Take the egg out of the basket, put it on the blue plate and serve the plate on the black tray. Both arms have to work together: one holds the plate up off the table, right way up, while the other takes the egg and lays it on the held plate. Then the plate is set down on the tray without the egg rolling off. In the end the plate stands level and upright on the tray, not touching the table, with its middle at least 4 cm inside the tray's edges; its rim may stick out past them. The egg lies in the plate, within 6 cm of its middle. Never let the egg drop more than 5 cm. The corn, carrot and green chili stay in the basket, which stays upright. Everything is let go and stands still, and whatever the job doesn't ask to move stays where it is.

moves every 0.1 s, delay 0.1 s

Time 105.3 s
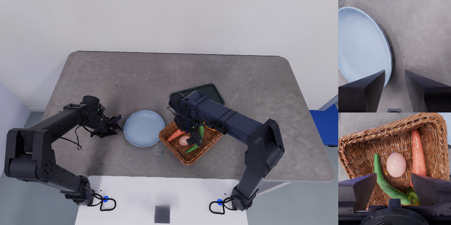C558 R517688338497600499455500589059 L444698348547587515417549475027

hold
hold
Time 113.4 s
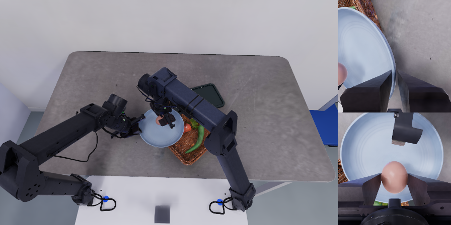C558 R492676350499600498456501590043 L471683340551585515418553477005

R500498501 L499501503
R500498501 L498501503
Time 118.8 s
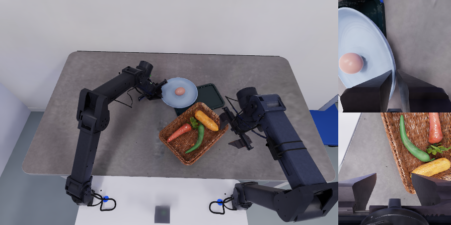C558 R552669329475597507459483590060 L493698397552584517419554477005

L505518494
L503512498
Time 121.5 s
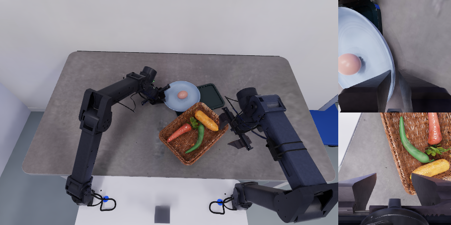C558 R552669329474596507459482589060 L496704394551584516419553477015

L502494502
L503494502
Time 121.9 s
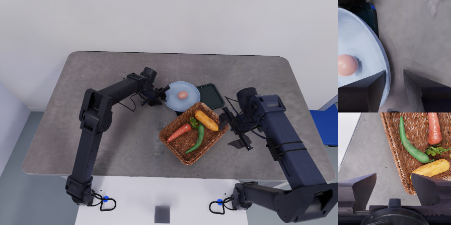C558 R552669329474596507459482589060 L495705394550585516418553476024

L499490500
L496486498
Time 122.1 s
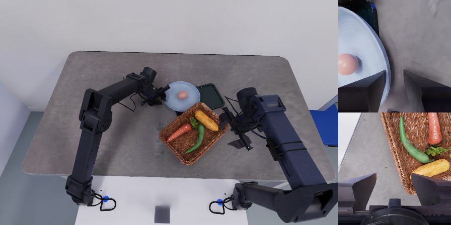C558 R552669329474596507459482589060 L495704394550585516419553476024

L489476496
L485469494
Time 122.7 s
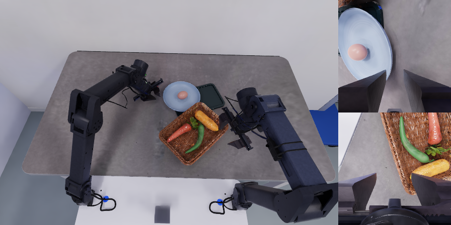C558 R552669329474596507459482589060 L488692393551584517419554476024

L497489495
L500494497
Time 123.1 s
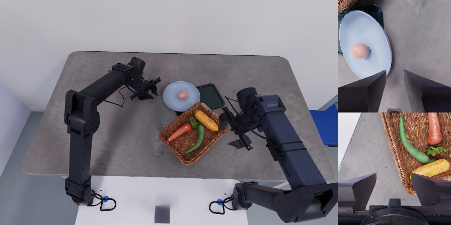C558 R552669329474596507459482589060 L485688391551585516419553476024

L501496500
L501497500
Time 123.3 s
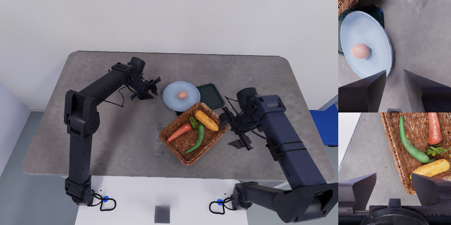C558 R552669329474596507459482589060 L485688391551584516419554476024

hold
hold
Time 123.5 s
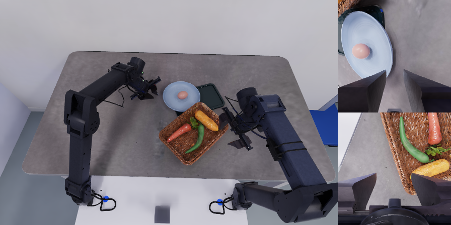C558 R552669329474596507459482589060 L485687391551584516419554476024

hold
hold
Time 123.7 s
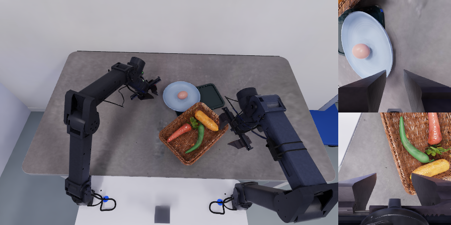C558 R552669329474596507459482589060 L485687391551584516419554477024

hold
hold
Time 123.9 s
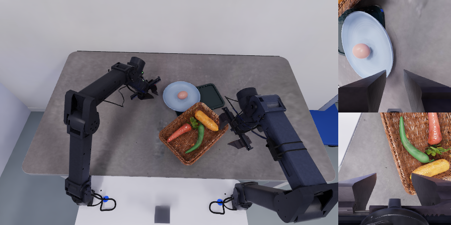C558 R552669329474596507459482589060 L485687391551584516419554477024

hold
hold
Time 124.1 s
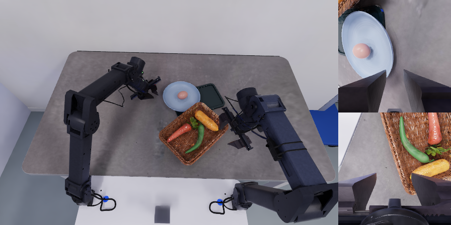C558 R552669329474596507459482589060 L485687391551584516419554477024

hold
hold
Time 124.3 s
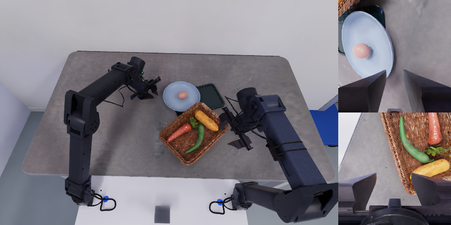C558 R552669329474596507459482589060 L485687391551584516419554477024

hold
hold
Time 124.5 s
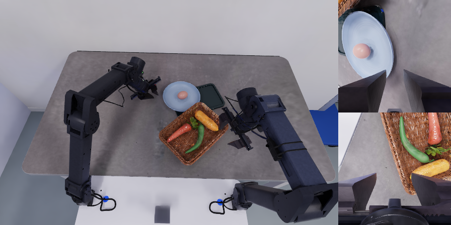C558 R552669329474596507459482589060 L485687391551584516419554477024

hold
hold
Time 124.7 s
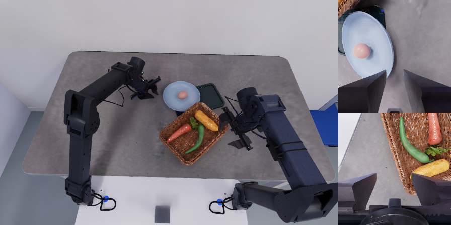C558 R552669329474596507459482589060 L485687391551584516419554477024

done
